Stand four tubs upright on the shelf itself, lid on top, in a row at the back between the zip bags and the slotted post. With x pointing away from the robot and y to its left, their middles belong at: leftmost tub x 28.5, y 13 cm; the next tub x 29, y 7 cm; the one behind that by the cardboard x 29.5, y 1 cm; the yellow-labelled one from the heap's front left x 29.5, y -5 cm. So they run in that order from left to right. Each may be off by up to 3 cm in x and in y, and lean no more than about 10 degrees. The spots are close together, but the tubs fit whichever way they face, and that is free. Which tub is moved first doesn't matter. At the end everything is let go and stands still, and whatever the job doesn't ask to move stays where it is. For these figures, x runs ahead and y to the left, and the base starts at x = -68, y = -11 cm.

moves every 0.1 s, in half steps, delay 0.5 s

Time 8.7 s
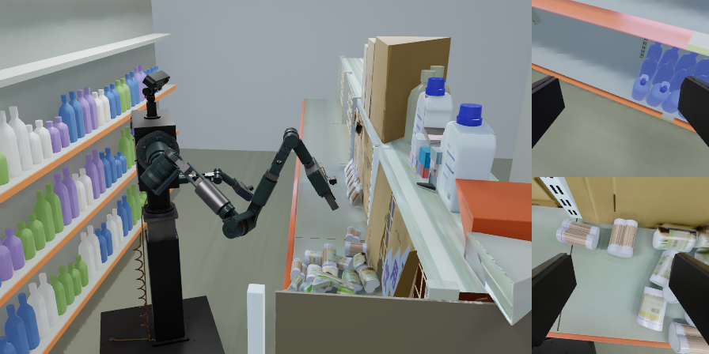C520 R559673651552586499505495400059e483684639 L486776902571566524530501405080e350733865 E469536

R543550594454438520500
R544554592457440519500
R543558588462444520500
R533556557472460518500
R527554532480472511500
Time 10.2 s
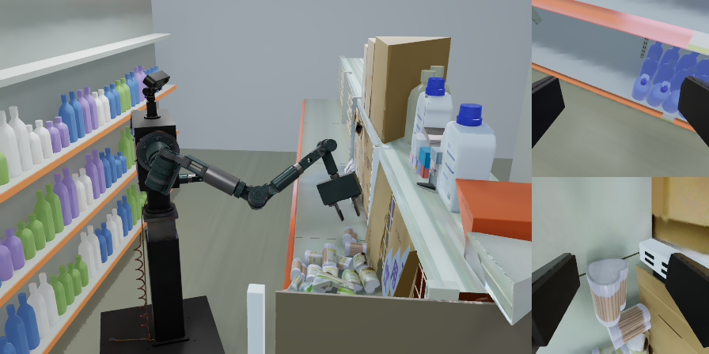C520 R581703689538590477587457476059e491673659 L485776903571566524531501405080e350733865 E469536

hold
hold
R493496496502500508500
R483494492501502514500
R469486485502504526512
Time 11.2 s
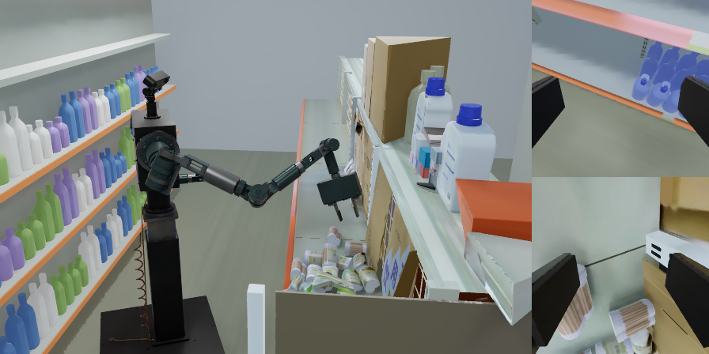C520 R576702685526594477592469475068e493669660 L485776903571566524531501405080e350733865 E469536

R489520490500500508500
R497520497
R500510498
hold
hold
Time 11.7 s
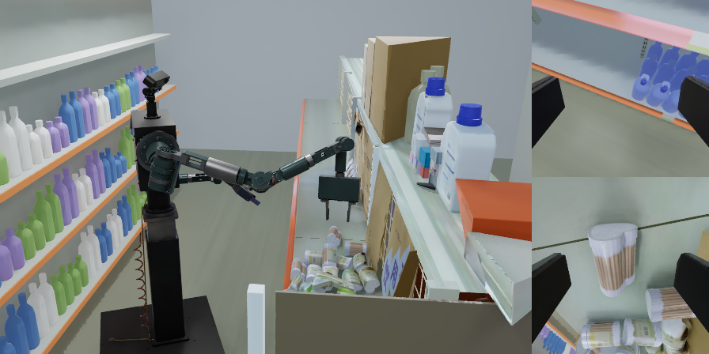C520 R566702680496598481596498472071e495659664 L485776903571566524531501405080e350733865 E469536

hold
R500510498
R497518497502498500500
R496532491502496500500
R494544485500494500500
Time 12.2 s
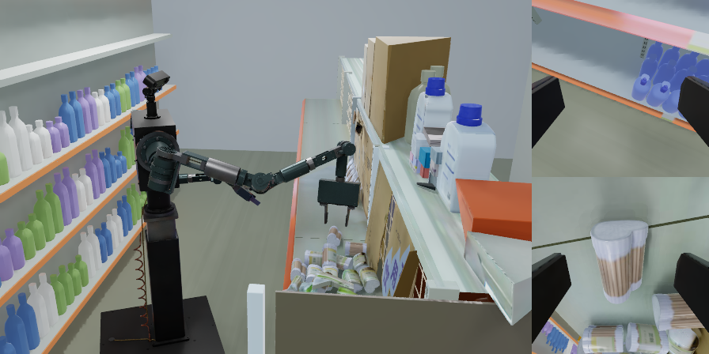C520 R565705679494598480596500472071e495661663 L485776903571566524531501405080e350733865 E469536

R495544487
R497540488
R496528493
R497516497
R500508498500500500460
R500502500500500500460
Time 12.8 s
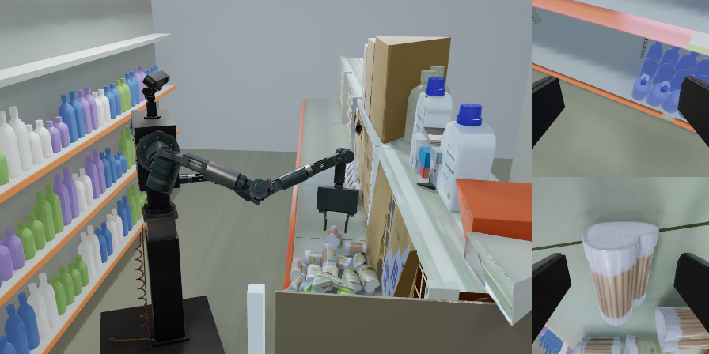C520 R564714677495598481597500475071e493667660 L485776903571566524531501405080e350733865 E469536

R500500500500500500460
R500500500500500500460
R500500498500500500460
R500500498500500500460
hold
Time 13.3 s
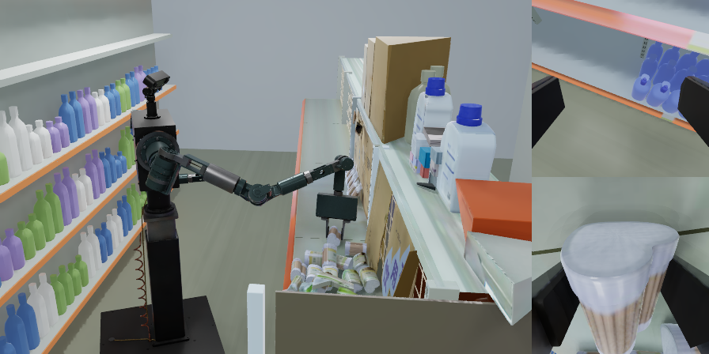C520 R564718676495598481597500476047e492670659 L485776903571566524531501405080e350733865 E469536

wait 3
R499492504
R500484506
R501462518503502495490
R501442529504504493490
R508434549512510481490
R515432566521516468490
R525446582532524455490
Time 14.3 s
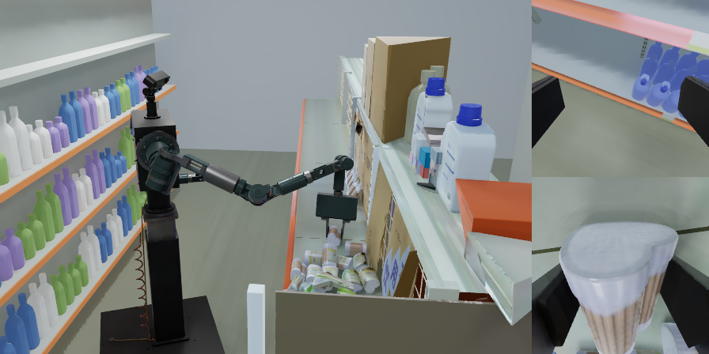C520 R564718676495598481597500475047e492670659 L485776903571566524531501405080e350733865 E469536

R533460597542530444490
R534476603550530444490
R536486609556530445490
R535498613563526449490
R534506617566522450490
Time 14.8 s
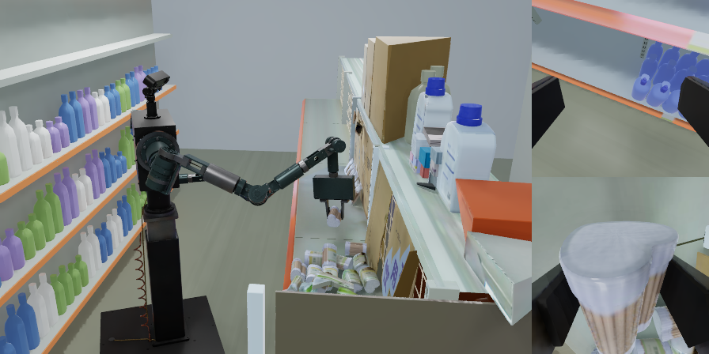C520 R567701690514599493592485464047e491672660 L485776903571566524531501405080e350733865 E469536

R533518615569518456490
R533528615571512461490
R532538595555508472490
R531546583543504481490
R529550559524502490490
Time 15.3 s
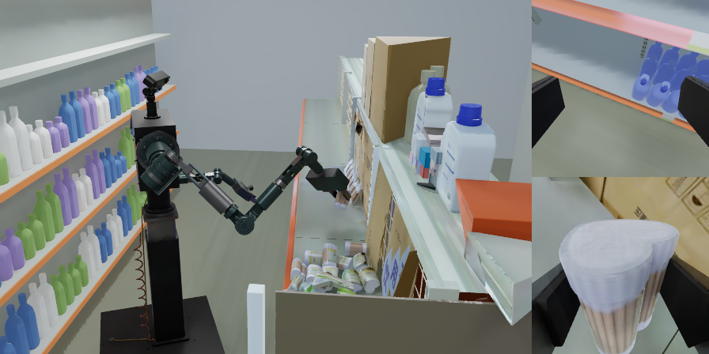C520 R579694719566569529562472426047e478698662 L485776903571566524531501405080e350733865 E469536

R526552537510500498490
R520538522
R513528511
R507518504
R502510501
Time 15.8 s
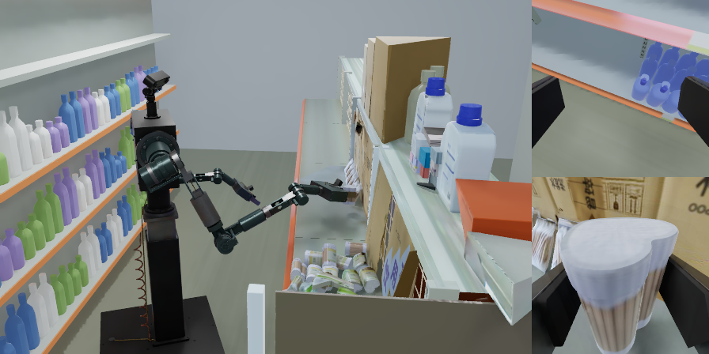C520 R591703746585523547548499413047e458718675 L485776903571566524530501405080e350733865 E469536

R500504502
hold
hold
hold
R500500500500500500514
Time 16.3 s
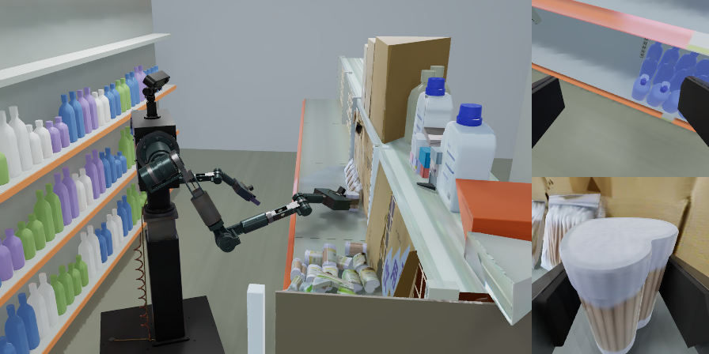C520 R594709749585522548549501413047e458718677 L485776903571566524530501405080e350733865 E469536

R500500500500500500510
R500500500500500500506
hold
hold
hold
hold
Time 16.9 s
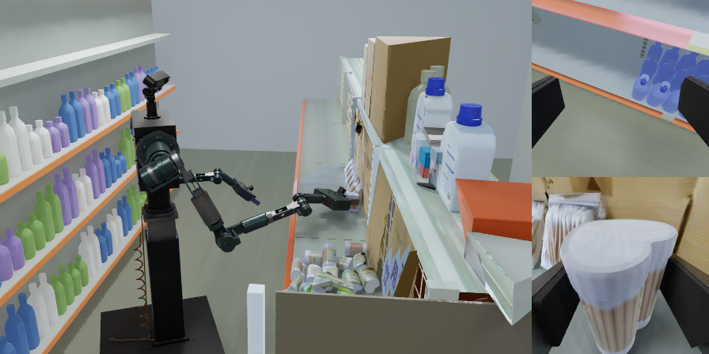C520 R594710749585522548549501413057e458718677 L485776903571566524530501405080e350733865 E469536

R495496497
R493494496
R478480487
R464468478
R452460467495500497500
R446456456489498497500
R457464437466494496519
R469474419447490493519
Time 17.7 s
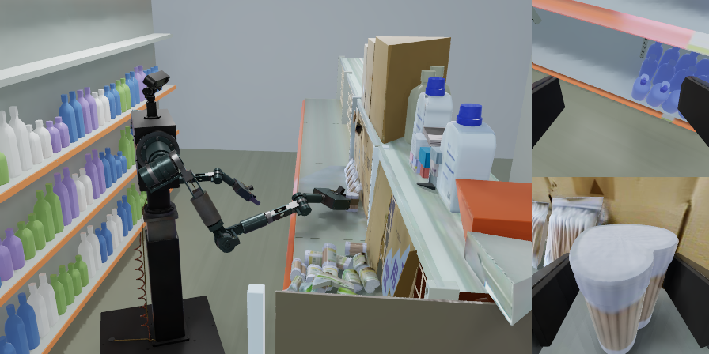C520 R591707749585522548549501413056e457719675 L485776903571566524531501405080e350733865 E469536

R484480403430484491500
R490484395417480490500
R495484390415474491500
R495486390416470492500
R494488386417466496500
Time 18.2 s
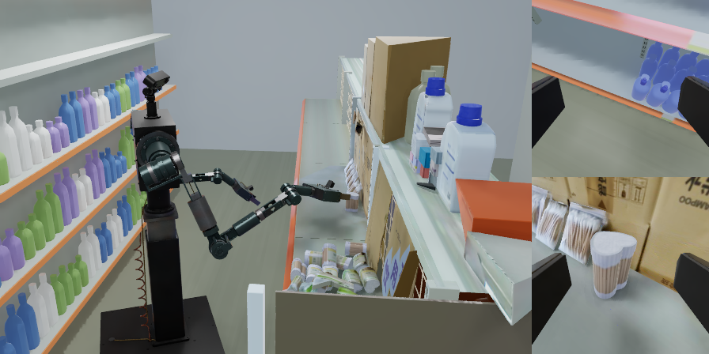C520 R579698734583531545553478418075e457718662 L485776903571566524531501405080e350733865 E469536

R492490388419462500500
R496490387424458503500
R494494388425454507500
R493496390430452509500
R493498392435450512500
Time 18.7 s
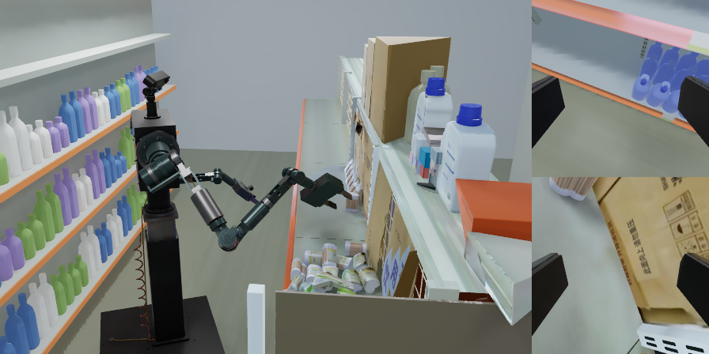C520 R575696706574559532566428477075e469698633 L485776903571566524531501405080e350733865 E469536

R493500392440448515500
R491498393442446517500
R496506402449446517500
R498514412454450520500
R502524435465462517500
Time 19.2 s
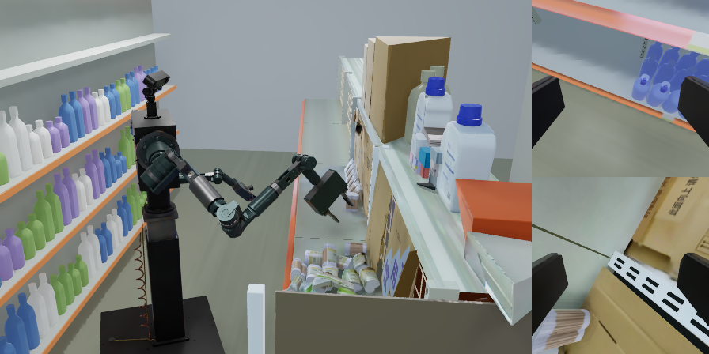C520 R573696679560578516563442551075e473678618 L485776903571566524531501405080e350733865 E469536

R509532461476472512500
R508532482485484508500
R507524496495494503500
R502512501
hold
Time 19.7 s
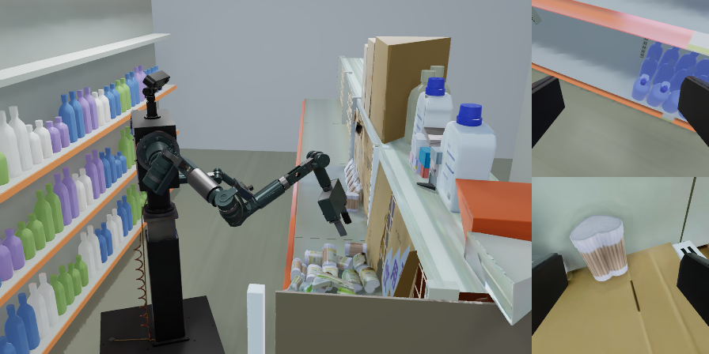C520 R571699650540591497527491596075e475667614 L485776903571566524530501405080e350733865 E469536

hold
hold
R504510499500498500500
R508518498500496502500
R514530498500496502500
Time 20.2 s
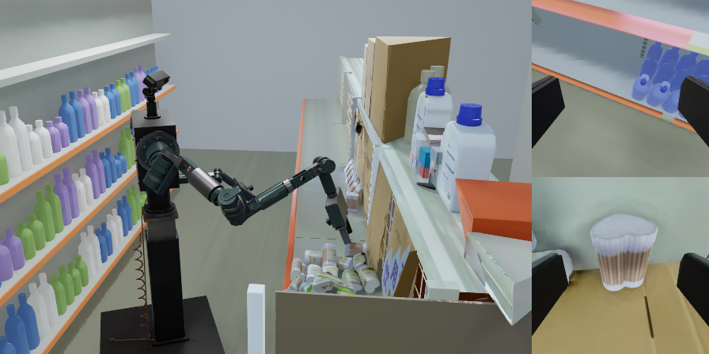C520 R573704648537593494520499598075e476667615 L485776903571566524530501405080e350733865 E469536

R518540499500494500500
R514542498
R512538497e500496502
R510526498e501490498
R505514497
R502506500500500500460
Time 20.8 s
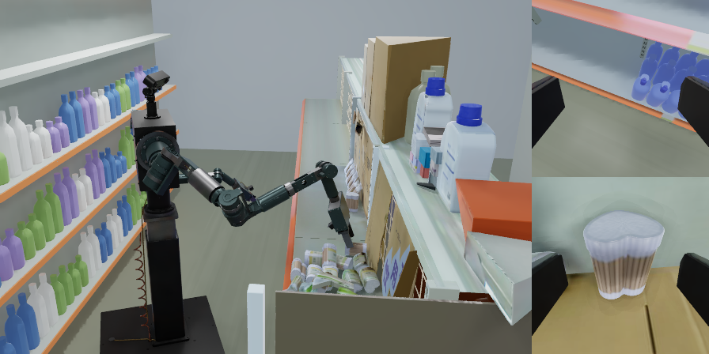C520 R576710648537593495516499599075e476668616 L485776903571566524530501405080e350733865 E469536

R500502500500500500460
R500500500500500500460
R500500500500500500460
R502500500500500500460
R500500500500500502460
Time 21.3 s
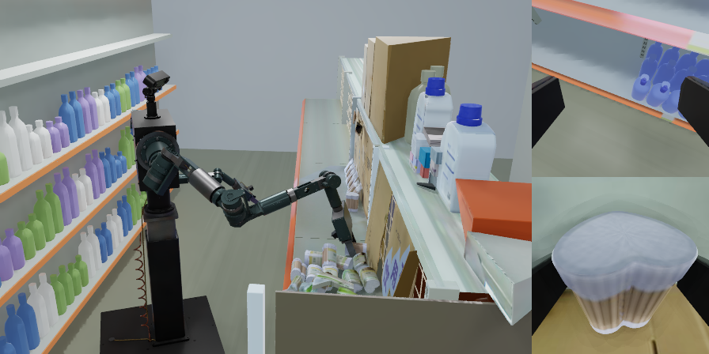C520 R578716648537593495515499599053e476669617 L485776903571566524530501405080e350733865 E469536

hold
hold
hold
hold
R499492502
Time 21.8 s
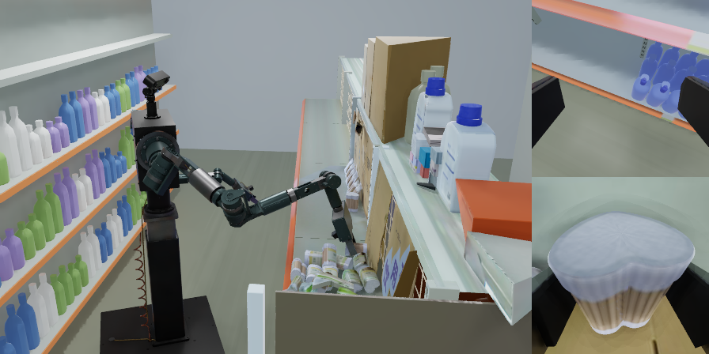C520 R578716648537593496515499599052e476668617 L485776903571566524530501405080e350733865 E469536

R495486505
R490468517503504497490
R487450524505508497490
R489440538515520492490
R491432554526532487490e500486494
R498444565537546484490
R504456571546556484490
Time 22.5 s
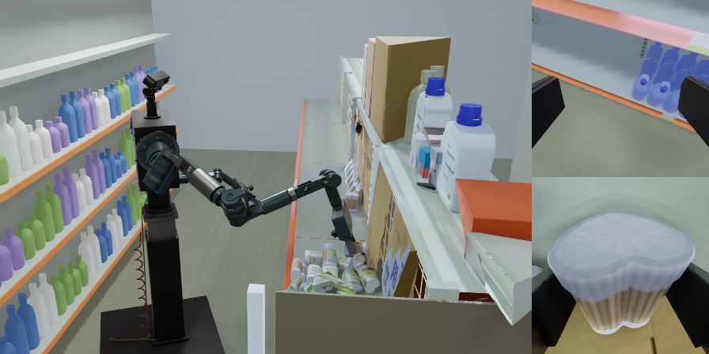C520 R577714650536593496516498599052e476668617 L485776903571566524530501405080e350733865 E469536

R506474579552558487490
R511486582556560486490
R509492582559558489490
R507492583564556492490
R509496584567554495490
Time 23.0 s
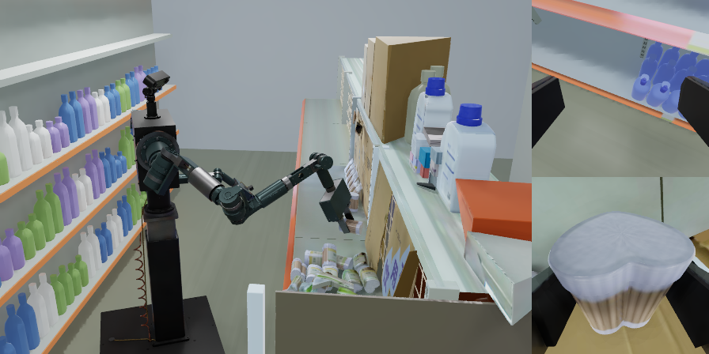C520 R575698664547588506550468581052e476668616 L485776903571566524530501405080e350733865 E469536

R510500586567552497490
R510504588570548501490
R511508590573544504490e487586563
R511514590576542507490e482592577
R512514594579538509490
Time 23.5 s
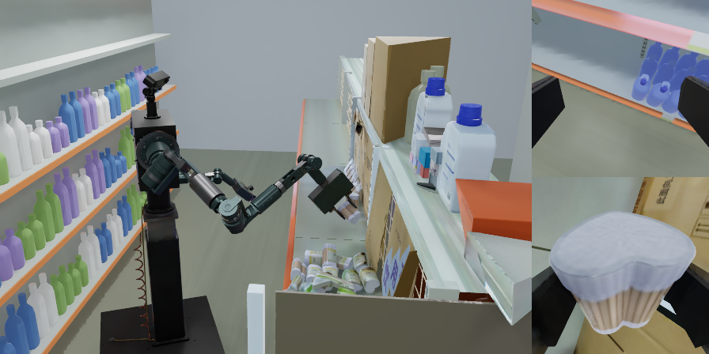C520 R579695687564573523573432510052e474680621 L485776903571566524530501405080e350733865 E469536

R513518590573532510490
R513520585571528511490
R519528576556522508490
R523536564541514508490
R523538544526508506490
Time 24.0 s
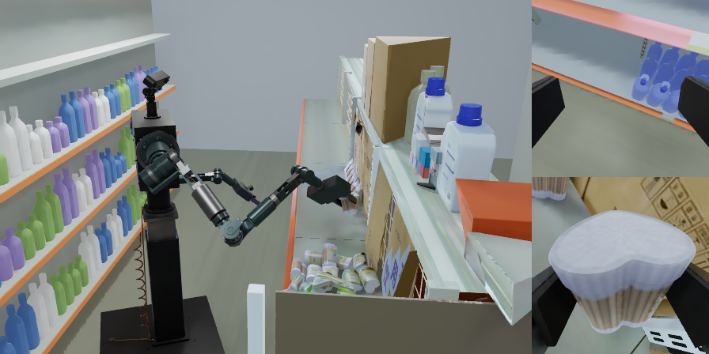C520 R583696712576553537562457435052e470699637 L485776903571566524530501405080e350733865 E469536

R524544529511504503490
R519536518
R511526510
R506514507
R503508503
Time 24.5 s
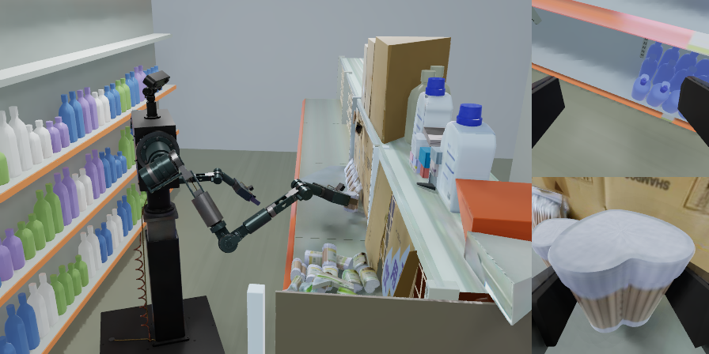C520 R588702729580539545550496414052e465712656 L485776903571566524530501405080e350733865 E469536

hold
hold
hold
hold
R500498500502500500514
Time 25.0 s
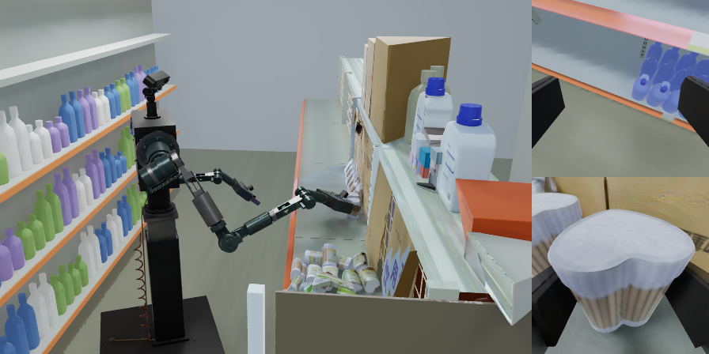C520 R592710732581539544549499413052e464714661 L485776903571566524530501405080e350733865 E469536

R500498500502500500513
R500500498500500500509
hold
hold
hold
R498496499
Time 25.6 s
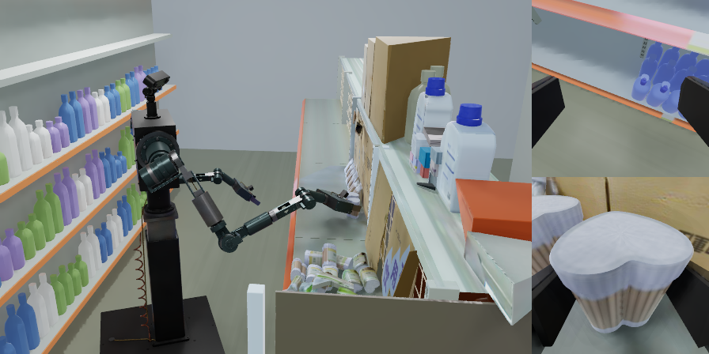C520 R592710732581538545549500413060e464714661 L485776903571566524530501405080e350733865 E469536

R493492496
R478476487
R464464478
R455454462494500500500
R450450449488502501500
R462458425471502501494
R472468406457502503494
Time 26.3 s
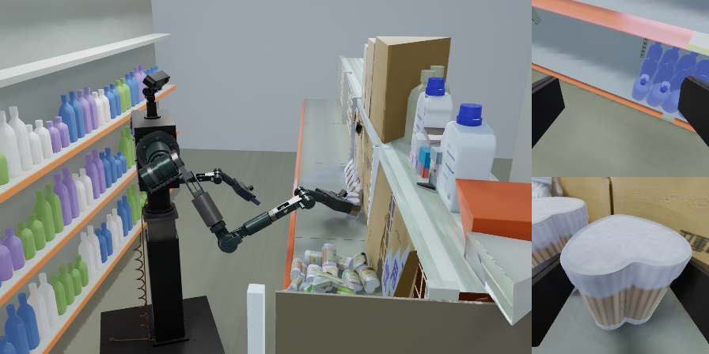C520 R589708732580538545549500413065e463714658 L485776903571566524530501405080e350733865 E469536

R485474384443500504500
R492482372434498507500
R495484367433498511500
R494488370434494515500
R493490368437492518500
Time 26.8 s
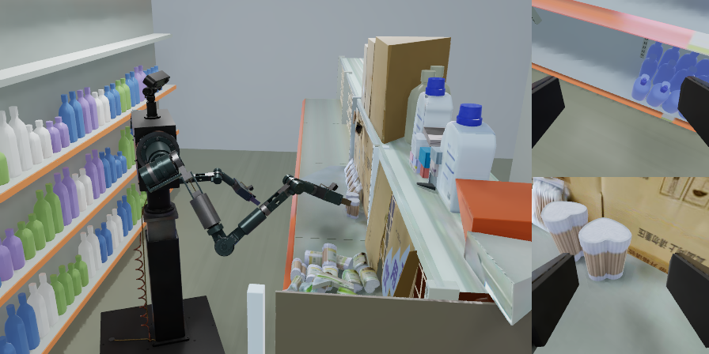C520 R578699718580547538549487414060e463711648 L485776903571566524531501405080e350733865 E469536

R493494368439492522500
R492496370440490525500
R492498370443490529500
R494506378450490531500
R496512387455490532500
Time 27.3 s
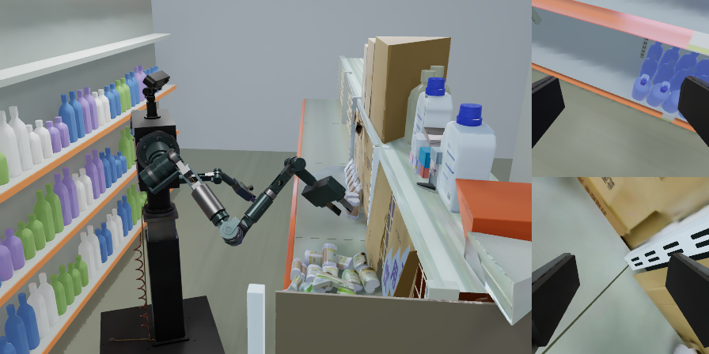C520 R575696679570571500559443443059e473691630 L485776903571566524531501405080e350733865 E469536

R503522415467492523500
R509532440477494516500
R510530465486496512500
R509522487495500505500
R505510497
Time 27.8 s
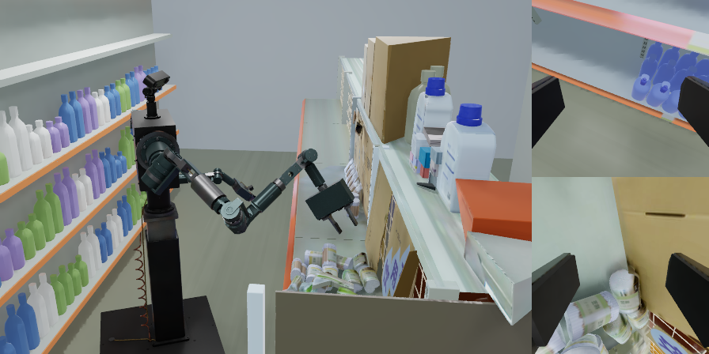C520 R573697648552580470578441479059e476677622 L485776903571566524530501405080e350733865 E469536

hold
hold
hold
R503508497
R509516494500498500500
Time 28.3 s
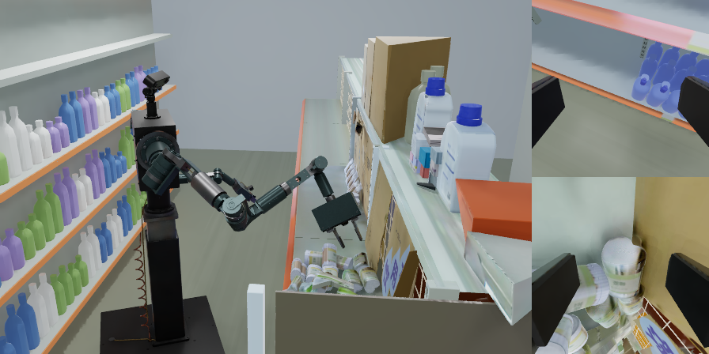C520 R574704636543580458585449490059e477675621 L485776903571566524530501405080e350733866 E469536

R515528488500496500500
R520538481
R517534479
R512526482500498500500
R508518483
R504514484
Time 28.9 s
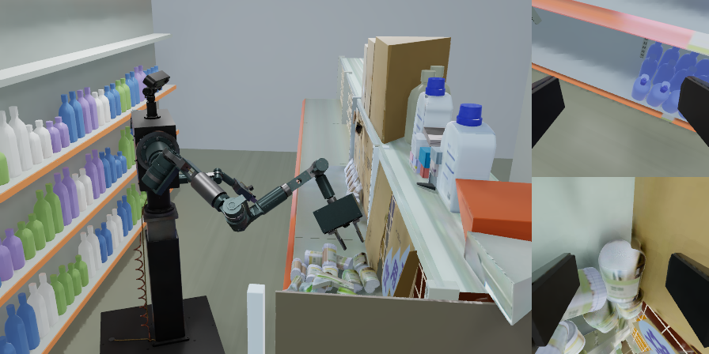C520 R577707635545580459585448492059e477675621 L485776903571566524530501405080e350733866 E469536

R503508487
R503506489
R501504496500500500460
R500500498500500500460
R500500500500500500460
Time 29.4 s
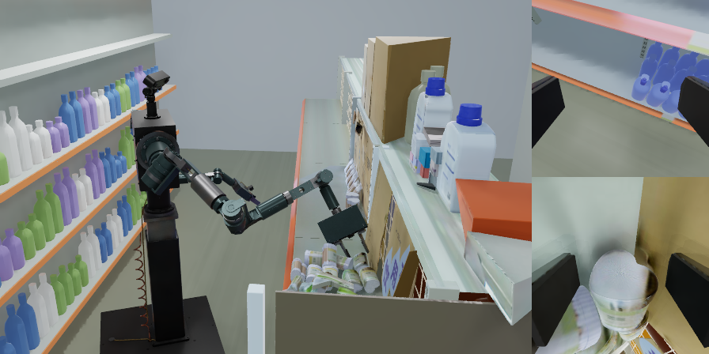C520 R580713631545580460585448493059e475677621 L485776903571566524530501405080e350733865 E469536

R500500500500500500460
R500500500500500500460
hold
hold
hold
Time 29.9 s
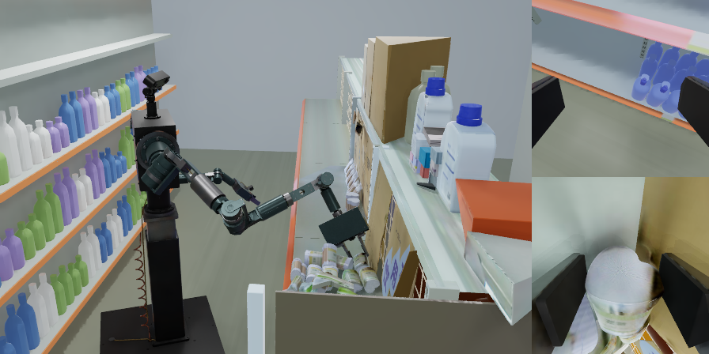C520 R581715629545580460585448494047e475677620 L485776903571566524530501405080e350733865 E469536

hold
R509498502500492500490
R518496506500484500490
R510490506500490500490
R501486504
R500478508
R500468515
R499460529500504500490
R496456540
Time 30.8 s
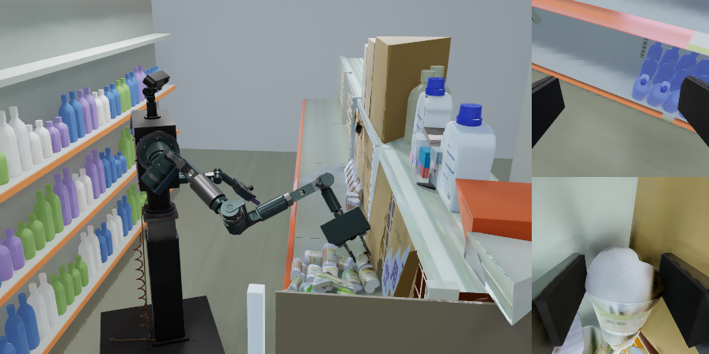C520 R583714630548580463586449499047e475677620 L485776903571566524530501405080e350733866 E469536

R493456562507506494490
R490458575512510489490
R490462589526510481490
R489466596541514473490
R491472595553516466490
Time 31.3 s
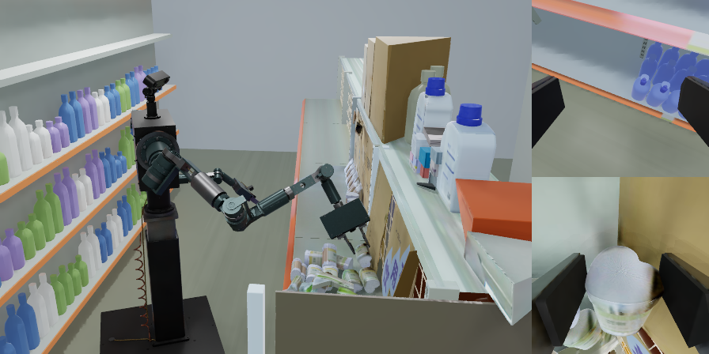C520 R582705635546580462586449498047e477675622 L486776903571566524530501405080e350733866 E469536

R494474597563516463490
R492480599568514468490
R497484600571512472490e463578516
R505492608575510477490e464586538
R507500618576508483490
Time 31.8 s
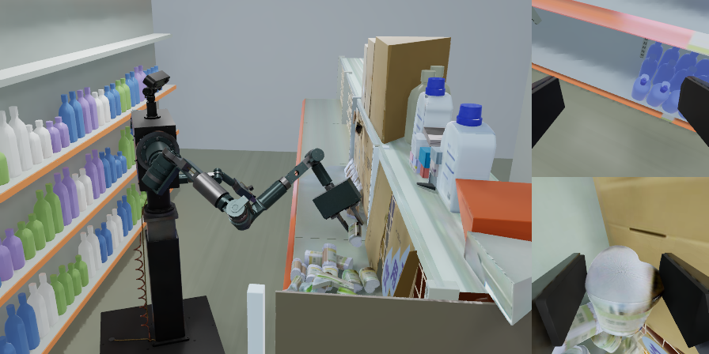C520 R579695660560578481571437468047e478680627 L485776903571566524530501405080e350733866 E469536

R513506614573504487490
R519514613570500492490
R524526593555498496490
R528534576539498498490
R527540549521500501490
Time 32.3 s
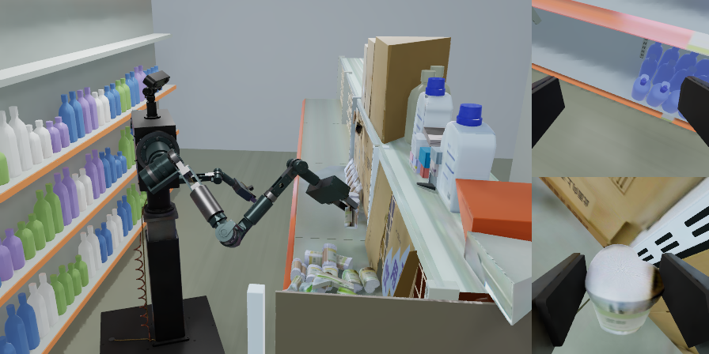C520 R581690689579557521549461422047e469698633 L486776903571566524530501405080e350733866 E469536

R522544531508498500490
R517536518
R511528512
R506516507
R500508502
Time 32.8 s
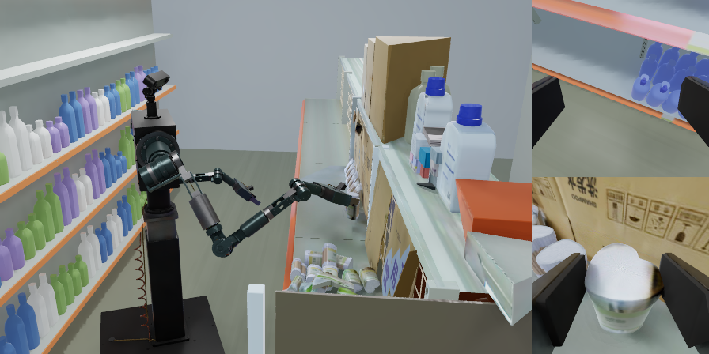C520 R587694711582538543548496413047e463712647 L486776903571566524530501405080e350733866 E469536

hold
hold
hold
hold
R500500500502500501514
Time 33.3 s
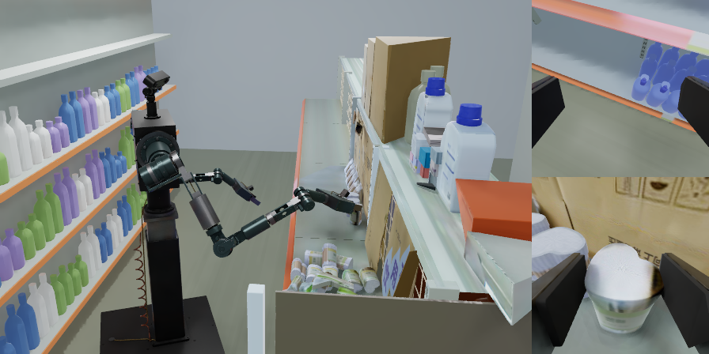C520 R590702715581537545549498413047e462714651 L486776903571566524530501405080e350733866 E469536

R500500500502500501510
R500500500500500500505
hold
hold
hold
hold
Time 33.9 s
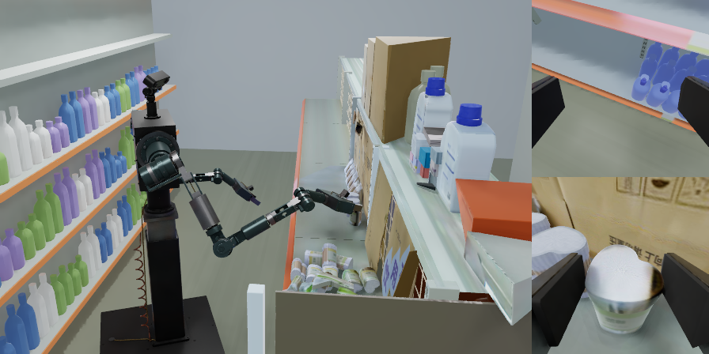C520 R590702715581537545549499413058e461714651 L486776903571566524530501405080e350733865 E469536

R498496499
R493492496
R478476487
R464464480
R452456465499504502500
R441454453500504506500
R436464434500508515512
R437482415498516523512
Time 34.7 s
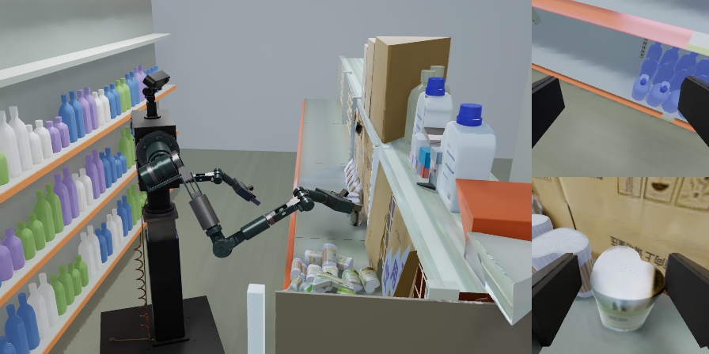C520 R588700714581538546549499413056e461714649 L485776903571566524530501405080e350733865 E469536

R438492402497522530500
R436502395497526536500
R437504390497528536500
R437504390496528534500
R437504390494528534500
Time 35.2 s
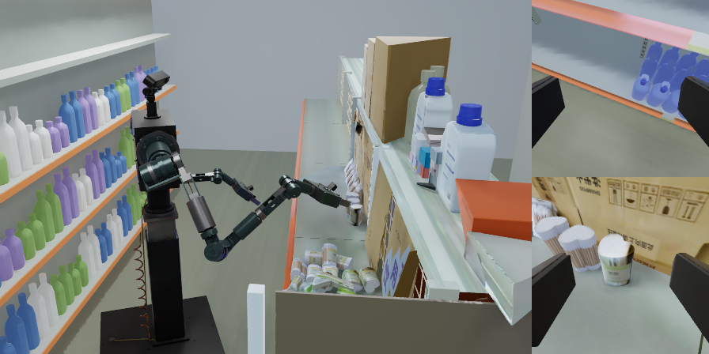C520 R572691699579548539543505410068e459712639 L485776903571566524530501405080e350733865 E469536

R437504392494530533500
R437504392493530529500
R437506392493530529500
R443512399492530527500
R450518408492528525500e487474458
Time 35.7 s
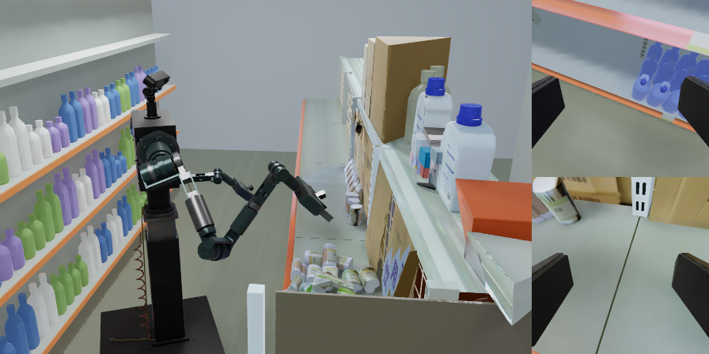C520 R553694669563576518514512402068e460706628 L485776903571566524530501405080e350733865 E469536

R466530432492522518500e483486467
R486538454493516512500
R497534478498508509500
R502526493499504504500
R502514500
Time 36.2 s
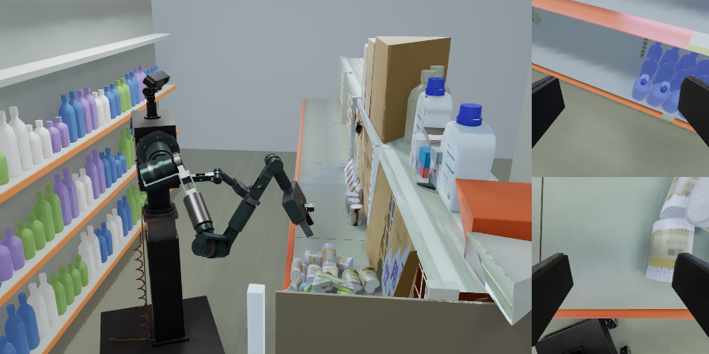C520 R536697642542591498484505401068e460699618 L485776903571566524530501405080e350733865 E469536

hold
hold
hold
R503508497
R507516496
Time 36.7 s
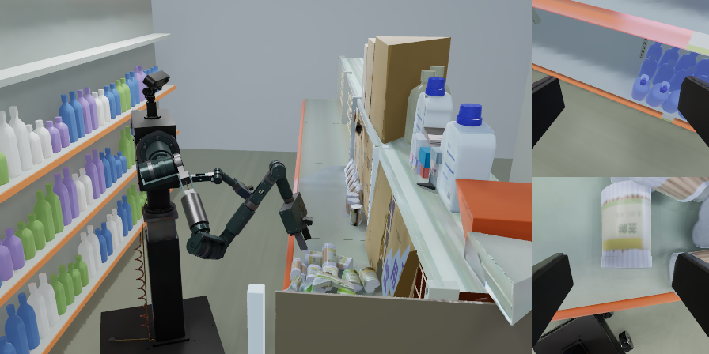C520 R535704635536593491475500403068e457699615 L486776903571566524530501405080e350733866 E469536

R511530495
R515540494500500498500
R513540495
R512536497
R508524498
R504514499
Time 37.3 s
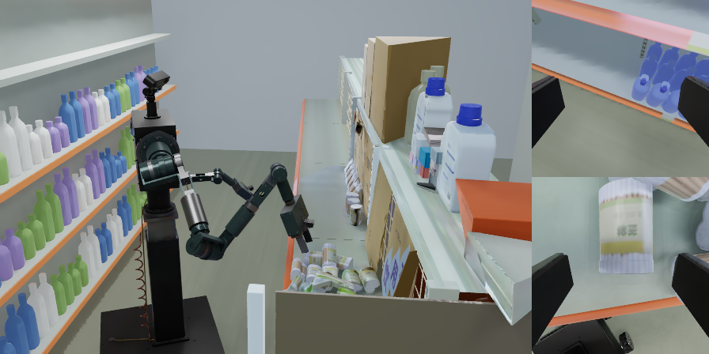C520 R536708634536593491475500403068e455700615 L486776903571566524530501405080e350733866 E469536

R502506500500500500460
R500502500500500500460
R500500500500500500460
R500500500500500500460
R500500500500500500460
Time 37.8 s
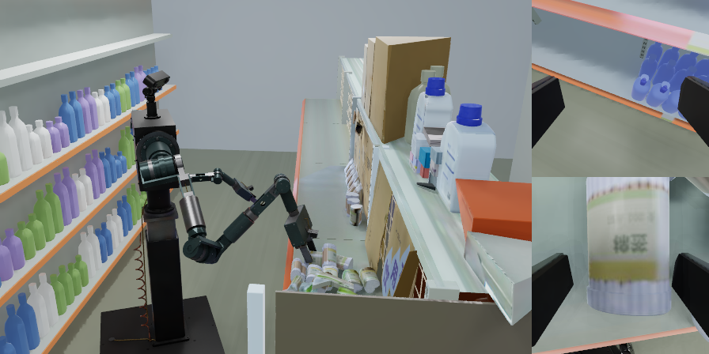C520 R539715634537593491475500403068e453703616 L486776903571566524530501405080e350733866 E469536

hold
hold
hold
hold
R498498525500492500490
